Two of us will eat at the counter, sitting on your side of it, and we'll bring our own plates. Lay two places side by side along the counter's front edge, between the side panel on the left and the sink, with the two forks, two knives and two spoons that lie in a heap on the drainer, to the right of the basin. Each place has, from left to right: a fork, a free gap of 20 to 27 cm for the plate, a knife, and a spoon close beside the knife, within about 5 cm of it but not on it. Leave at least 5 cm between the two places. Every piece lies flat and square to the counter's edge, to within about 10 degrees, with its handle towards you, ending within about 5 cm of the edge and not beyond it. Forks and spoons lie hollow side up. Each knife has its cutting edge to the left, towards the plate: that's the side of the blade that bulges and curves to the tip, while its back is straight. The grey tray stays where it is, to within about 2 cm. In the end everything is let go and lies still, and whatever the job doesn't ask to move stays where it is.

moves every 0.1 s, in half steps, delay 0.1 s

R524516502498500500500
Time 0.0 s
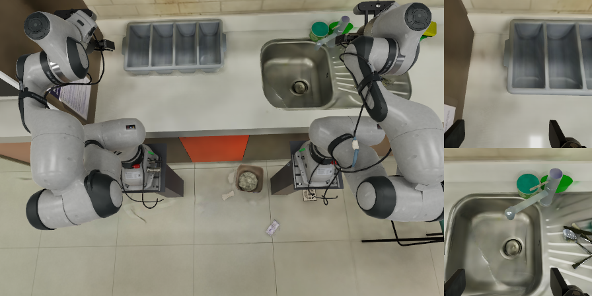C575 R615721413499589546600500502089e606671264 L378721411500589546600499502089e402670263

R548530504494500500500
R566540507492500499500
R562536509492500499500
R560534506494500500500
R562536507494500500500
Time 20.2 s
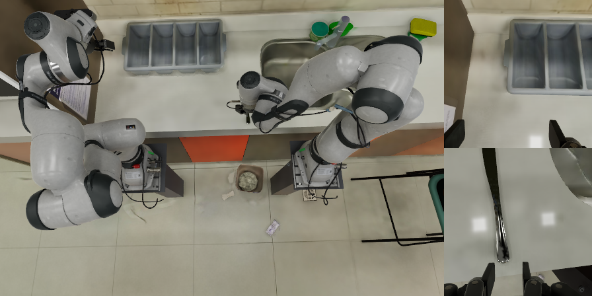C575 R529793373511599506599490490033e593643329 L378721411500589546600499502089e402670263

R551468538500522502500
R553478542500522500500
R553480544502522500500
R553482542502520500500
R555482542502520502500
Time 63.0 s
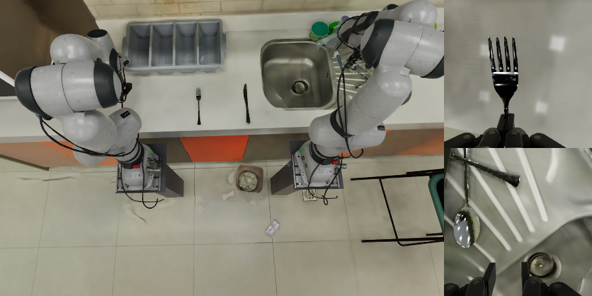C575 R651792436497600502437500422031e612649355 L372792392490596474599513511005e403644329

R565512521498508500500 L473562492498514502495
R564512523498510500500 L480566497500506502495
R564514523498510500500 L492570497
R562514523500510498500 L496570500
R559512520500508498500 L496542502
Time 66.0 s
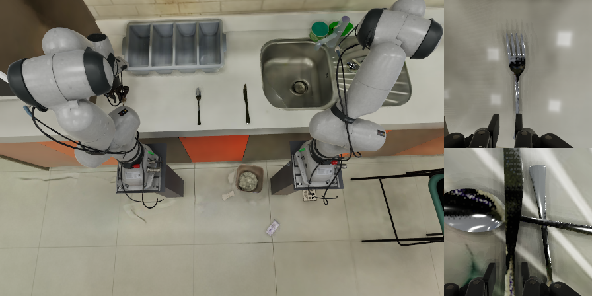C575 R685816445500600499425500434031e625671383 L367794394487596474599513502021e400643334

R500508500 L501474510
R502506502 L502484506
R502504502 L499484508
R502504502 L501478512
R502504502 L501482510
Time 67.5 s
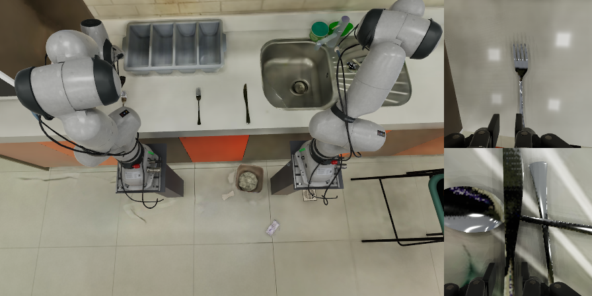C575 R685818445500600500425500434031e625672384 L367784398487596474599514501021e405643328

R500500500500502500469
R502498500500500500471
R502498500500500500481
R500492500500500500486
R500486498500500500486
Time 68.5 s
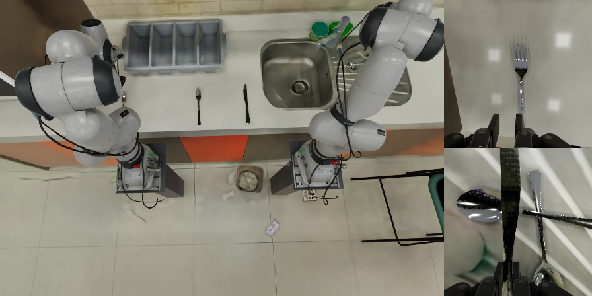C575 R685800446500600501425500434014e622664377 L367784398487596474599514501021e405643328

R498486496
R500508494
hold
R498496500
R498496500
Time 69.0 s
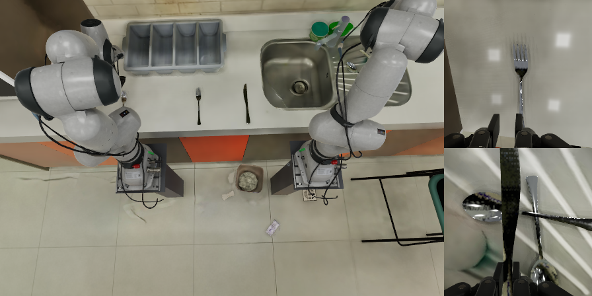C575 R685799445500600500425500434014e621662375 L367784398487596474599514501021e405643328

hold
hold
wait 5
R473494492 L528496502499500490519
R445490484 L554494504499500482519
R425486478501486508490 L572490507498498476516
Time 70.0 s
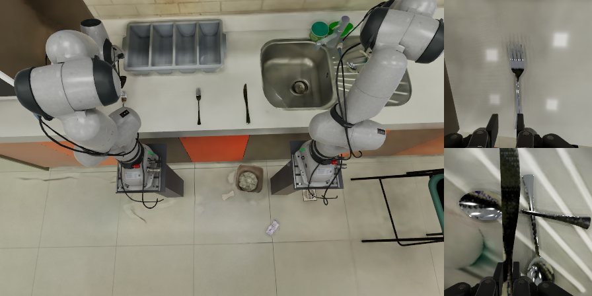C575 R682798444500600500425499434014e620660373 L370784398491596474599510501029e405643328

R430488477501474516490 L568490507498498478507
R440488477502470522490 L568492505498500476500
R437488481504470522490 L570494507500500476500
R429488483506470523490 L570494507498500476500
R429488483506470523490 L568492507498500476500
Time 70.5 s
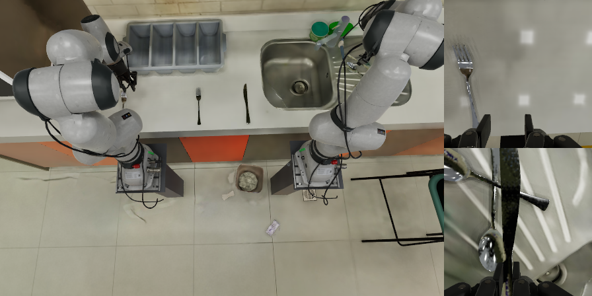C575 R661794438483599499446490416014e617654364 L389782400512595473599488502041e404643327

R433486483508470523490 L568492507498500476500
R433486483510470521490 L568492507500500476500
R431488483512470521490 L570492507498502476500
R431488483512470521490 L570492509498502476500
R433488483512472523490 L568492509498500476500
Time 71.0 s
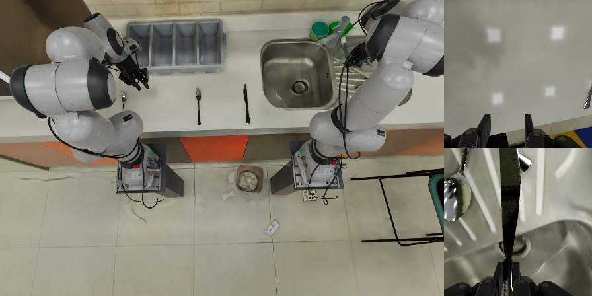C575 R643791433465594499474489404014e616651358 L406780401530591471595468501041e402643328

R433488483514472523490 L568492507500500476500
R433486485516472521490 L568490507500500476500
R431486485516474521490 L568492509498500476500
R431486485516474521490 L568492509498500476500
R433488485518474521490 L568492509498502476500
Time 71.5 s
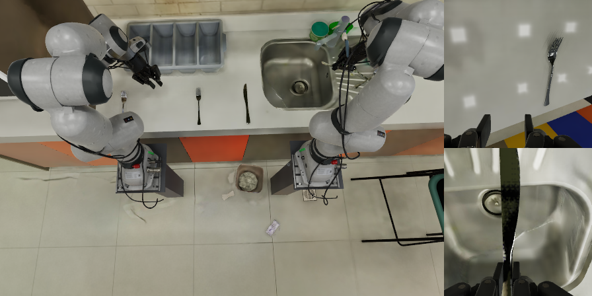C575 R626787427447585499501499400014e615649354 L423778402548582470587450502041e399643332

R433486487518476521490 L570490507500502476500
R431484487520476522490 L570490509500500476500
R433486487520476522490 L568492509500500476500
R433486485522478522490 L568492509498502476500
R433486487522478522490 L570490509498502476500
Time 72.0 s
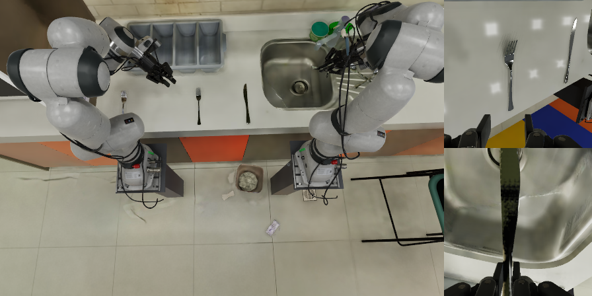C575 R608784423432574498523519405014e614648351 L440776404563571468575433501041e397644339

R433484487524480522490 L570490509500500476500
R433486489524480522490 L568490509500500476500
R433486489524482522490 L568490507500500476500
R430486491526482522490 L569490511500502476500
R430486491527484520490 L570492509500502476500
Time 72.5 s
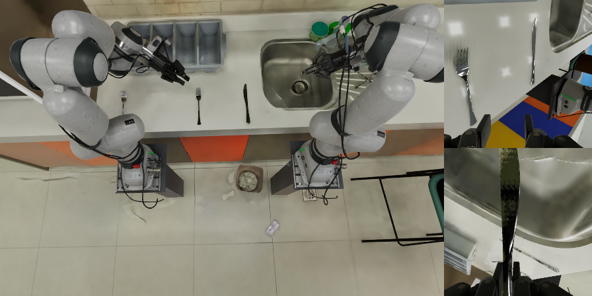C575 R592780419421561498534542416014e613647351 L455774405575558467561421501041e395646347

R430486491527484520490 L570490509500502476500
R432486491529484520490 L567490511500500476500
R432484495528486522490 L567490511500500476500
R432488495528488522490 L570490509500500476500
R430488495530488522490 L570490509500500476500
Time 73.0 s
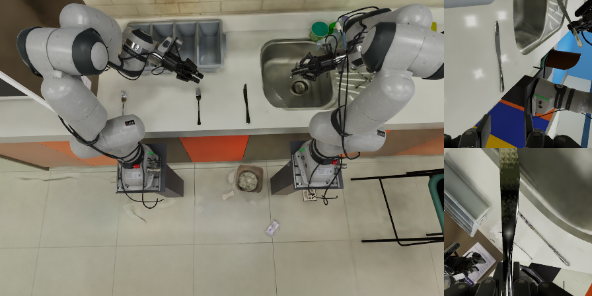C575 R572776416410543498534570437014e611648353 L474772406585539466542409501041e393651359

R430486495531490520490 L567490511500502476500
R430486495531492520490 L567488511500502476500
R430486495530492522490 L569488511500500476500
R430488497530492522490 L568490505500500476500
R432488497530494522490 L568490503500500476500
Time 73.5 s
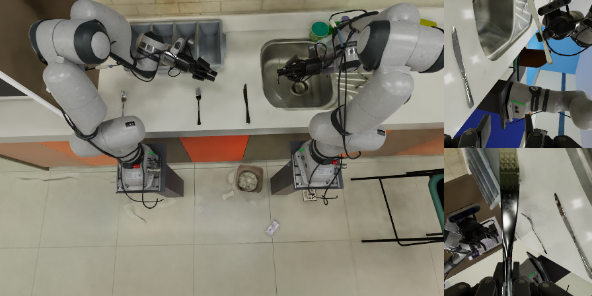C575 R554772413403525498524589462014e609649357 L490770407591522464523403501041e392658372

R432488499531496520490 L568490503500500476500
R430488497531496520490 L568490503500500476500
R430492499533498521490 L568490497502502476500
R430492501532498522490 L566492497502500476500
R460498505519500513490 L540494499499500486500
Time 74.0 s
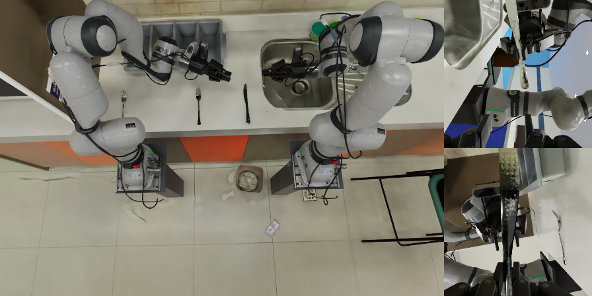C575 R536768411400507499507599490014e607653365 L507768406593503463503400500041e393667382

R464500505511502509490 L534494499500498494500
R463494507514502507490 L534492499
R452496500513502509490 L543492491500498496500
R472502504508502505490 L528496496
R481502507 L518498503
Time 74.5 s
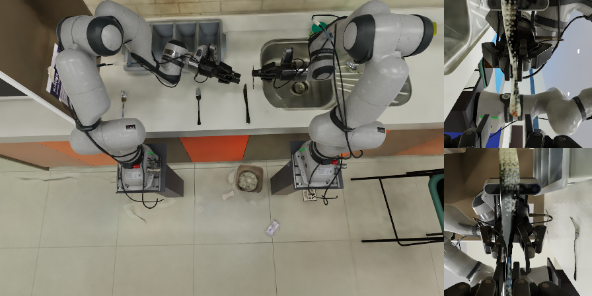C575 R527768410400500499500600500014e605655369 L515768403593501463501400500041e396670385

R483498507 L516496503
R476500504 L522494496
R478502504 L522496498
R483500507 L516496501
R485500507 L516496503
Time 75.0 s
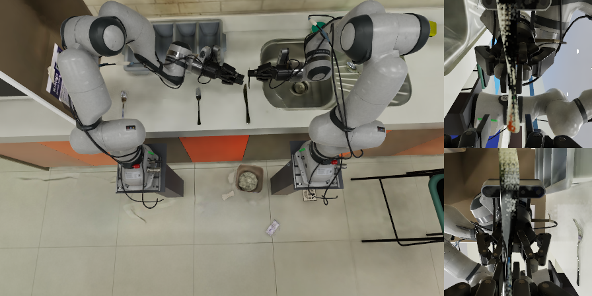C575 R522768410400500499500600500014e603656370 L519768402593500463501400500041e397671386

R483502507 L516496501
R484502505 L518496499
R490502505 L512496503
R496502506 L506496506
R500502506 L504494506
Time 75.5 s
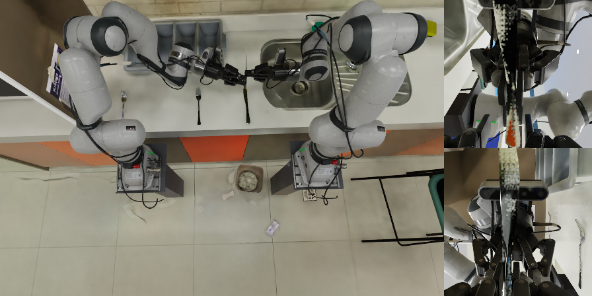C575 R520768410400500499500600500014e602656370 L521768401593501463501400500041e398672386

R500502506 L502496504
R500502506 L502496504
R500502506 L502496504
L502496502
hold
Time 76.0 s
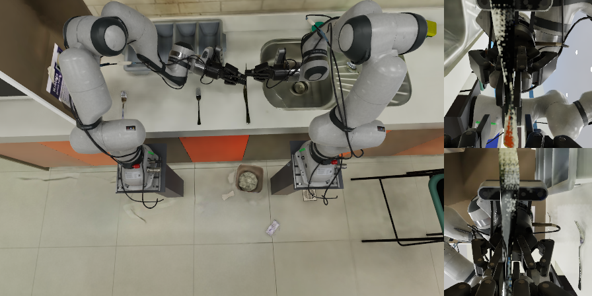C575 R520768411400500500500600500014e602656370 L521768402593500464500400500041e398672387

hold
hold
hold
L502500500500500500460
L502500498500500500460
L502500498500500500463
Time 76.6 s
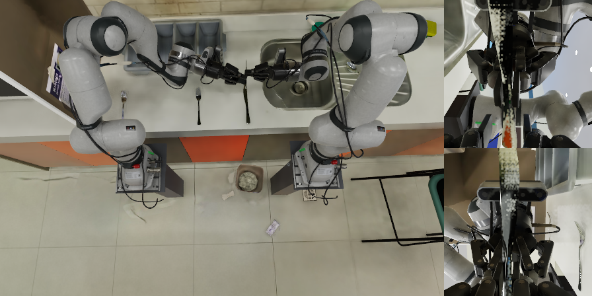C575 R520768411400500500500600500014e602656370 L522767402593500464500400500027e398672387

L502500498500500500472
L502500500500500500482
L502500500500500500484
L502500500500500500484
L502500500500500500484
R502500500500500500518
